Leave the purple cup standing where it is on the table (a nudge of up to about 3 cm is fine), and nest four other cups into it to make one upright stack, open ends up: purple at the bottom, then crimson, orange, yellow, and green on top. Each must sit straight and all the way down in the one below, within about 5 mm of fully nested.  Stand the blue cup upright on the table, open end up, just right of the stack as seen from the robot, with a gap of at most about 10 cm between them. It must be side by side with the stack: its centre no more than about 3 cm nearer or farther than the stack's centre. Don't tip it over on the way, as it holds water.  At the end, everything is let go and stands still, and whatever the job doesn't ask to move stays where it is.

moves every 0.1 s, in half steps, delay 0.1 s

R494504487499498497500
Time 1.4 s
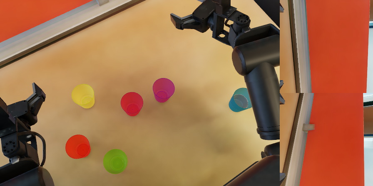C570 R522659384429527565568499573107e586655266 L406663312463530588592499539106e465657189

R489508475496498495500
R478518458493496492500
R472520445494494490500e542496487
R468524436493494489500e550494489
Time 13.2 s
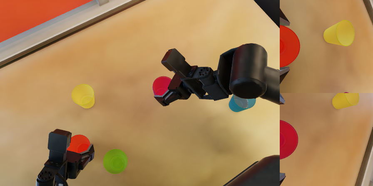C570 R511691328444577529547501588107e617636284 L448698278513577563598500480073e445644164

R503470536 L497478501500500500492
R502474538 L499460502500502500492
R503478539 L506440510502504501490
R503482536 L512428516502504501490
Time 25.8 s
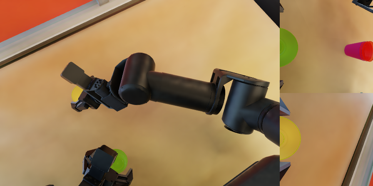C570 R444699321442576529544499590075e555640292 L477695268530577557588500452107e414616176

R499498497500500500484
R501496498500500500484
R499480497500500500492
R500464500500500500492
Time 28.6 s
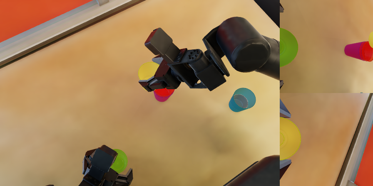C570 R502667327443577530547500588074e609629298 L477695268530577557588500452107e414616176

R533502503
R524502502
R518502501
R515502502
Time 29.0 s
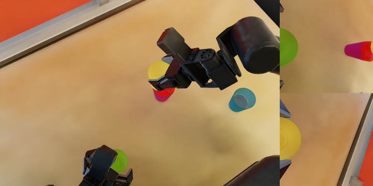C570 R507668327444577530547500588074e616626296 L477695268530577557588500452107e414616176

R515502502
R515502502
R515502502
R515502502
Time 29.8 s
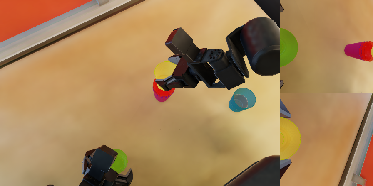C570 R511669328444577531547500588074e620624295 L477695268530577557588500452107e414616176

R502520501
R502542501
R503562495
R501562494
R502546492
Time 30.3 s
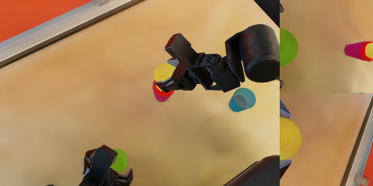C570 R511678329443576531547499588074e621625293 L477695268530577557588500452107e414616176

R501536494
R499534497
R500532496
R501528494
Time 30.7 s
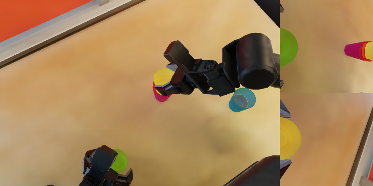C570 R512684329444576531548499588074e620627291 L477695268530577557588500452107e414616176

R500522496
R500516496
R499514497
R499518497
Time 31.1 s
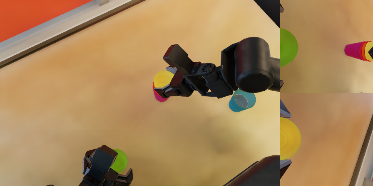C570 R512687329443576531548499588074e620628290 L477695268530577557588500452107e414616176

R500520496
R500516496
R499508497
R499504497
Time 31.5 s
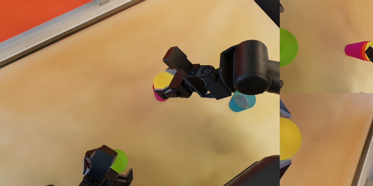C570 R512689329444577531548499588074e620628290 L477695268530577557588500452107e414616176

R499504497
R499504497
R499502497
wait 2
R498500499500502500534 L503510499500502500492
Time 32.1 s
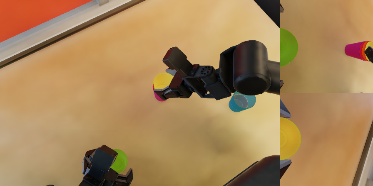C570 R512690328444577531548500588074e620629290 L477695268530577557588500452107e415616176

R500500500500502500534 L504520500500502500492
R501496498500500500527 L504522500500500500484
R502492501500500500509 L503516499500500500484
R503486502 L501508498500500500484
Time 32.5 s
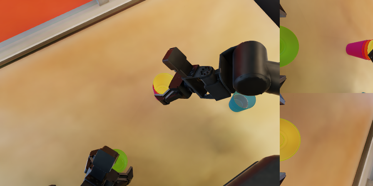C570 R511689328443577530548500588107e620628290 L478698268531576557588501452089e415617176

R505480503502504501500 L500504500500500500484
R517474503 L502502501500500500484
R528474500501504498500 L502502501498500499484
R540478502501508498500 L500500500498500499484
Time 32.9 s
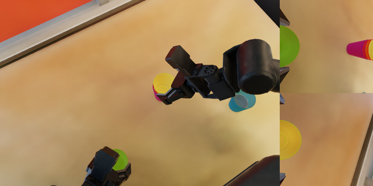C570 R515685328444577532550500587107e624625289 L478698267531576557587500452073e415618176

R548486497502508501500 L497498501499500502492
R553494496503506499500 L497482501499500502492
R555500492499506497500 L499466502500500500492
R551502495498506499500 L501440510
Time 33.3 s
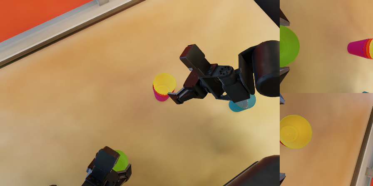C570 R524683327445576534554500584107e631617288 L478696267531577556587500451073e415616177

R550504496501506498500 L503428511502502501490
R535504495 L502444513
R535506495500504500500 L504448521
R541504496500506500500 L511440525502502501490
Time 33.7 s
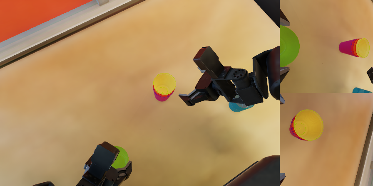C570 R532683326446576537557500582107e637608287 L479685268531578555587499451073e413614178

R535508495e516466495 L512446527
R535508495499504497500e512462500 L516454537
R541506493500506500500 L524452543500502500490
R533508494 L519458540
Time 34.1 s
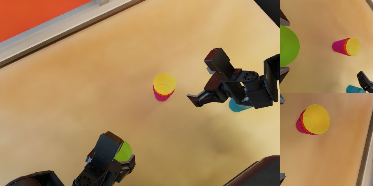C570 R539684326447576539560500580107e640600286 L484675274533578554586499449073e413615185

R536514488499502497500 L518466545e508522546
R542510494500506500500 L526470552502502501490e515530563
R536510493e526520446 L524472543
R538510494498506499500 L522478547
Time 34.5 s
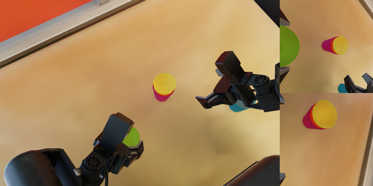C570 R546687324449576539561500579107e643595283 L488670282533577555586500448073e415619196

R540506498500506500500 L530478556500502500490
R534506496498506499500 L524478546
R533506498501506498500 L522482547
R538506498503506499500 L530486556
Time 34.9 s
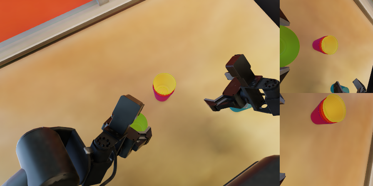C570 R553687324450576541563499577107e647598273 L493667291533577554585500448073e418621207

R532510495 L527486545503502499490
R533508498500504500500 L525492544
R541508500500506500500 L532494553499502502490
R535508499500506500500 L526492543
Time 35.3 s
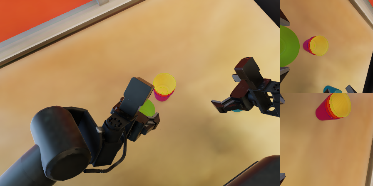C570 R560690322451576542566500576107e649598266 L499665301534577554585500447073e423623218

R535508499501506498500 L525492544500502500490
R542510499501506498500 L531496554
R533510498 L526496543500502500490e531508538
R535510499500506500500 L526498543500504500490e532506537
